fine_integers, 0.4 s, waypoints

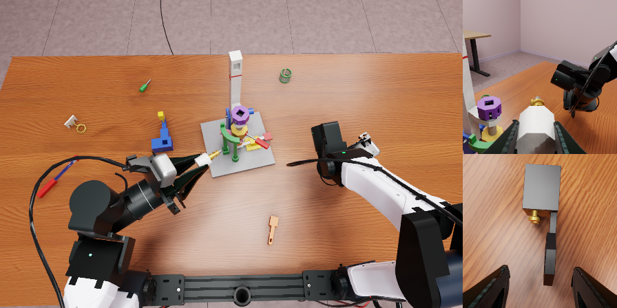R 314 -302 72, 31 -56 -77, -88 -48 -1, 43. L 233 88 315, 54 -84 -3, -84 -54 4, 24. Camera 58 35 795, 37 -1 -93, -2 -100 1
31382,-30201,7202,22914,-13695,8348,4305,23339,8838,31517,16480,-8590,15702,2367

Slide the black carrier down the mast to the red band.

31853,-32334,4049,22290,-14326,8331,4304,22861,8589,31666,16203,-8961,15730,0
